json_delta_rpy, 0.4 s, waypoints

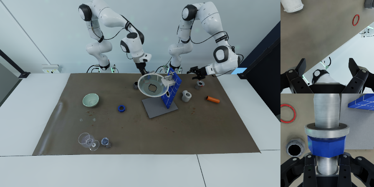R 390 30 203, 10 28 -95, 90 38 21, 37. L 333 434 166, -35 -57 -74, -14 -75 65, 88. Camera 1044 -33 878, -59 3 -81, 2 100 2

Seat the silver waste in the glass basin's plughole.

{"right": {"position": {"x": 41.0, "y": 23.6, "z": -3.9}, "rotation": {"roll": -5.5, "pitch": -17.5, "yaw": -3.3}, "grip": 0.00}, "left": {"position": {"x": 8.0, "y": 83.7, "z": -22.4}, "rotation": {"roll": 24.3, "pitch": 1.6, "yaw": 17.3}}}
